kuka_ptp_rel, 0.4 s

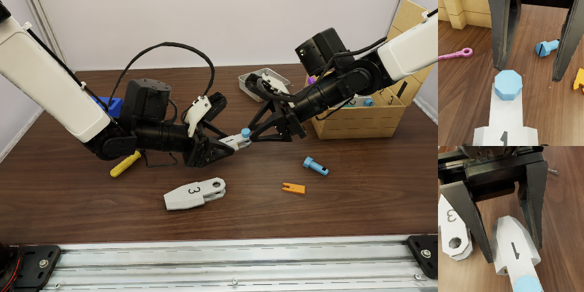R joints 41 95 48 1 -39 -31, 231 -58 98, -1 83 -56, 100 -1 -2, 34. L joints -53 107 38 44 20 10, 231 7 66, 25 -88 -40, -96 -26 -1, 43. Camera -215 10 454, 75 1 -66, -1 -100 -3

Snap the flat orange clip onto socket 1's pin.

R: PTP_REL {A1 0.45, A2 -18.63, A3 -11.38, A4 -15.16, A5 8.73, A6 -0.14}
R: GRIP(37.4)
L: PTP_REL {A1 -0.05, A2 -0.16, A3 -0.09, A4 0.11, A5 -0.64, A6 0.03}
L: GRIP(0.0)
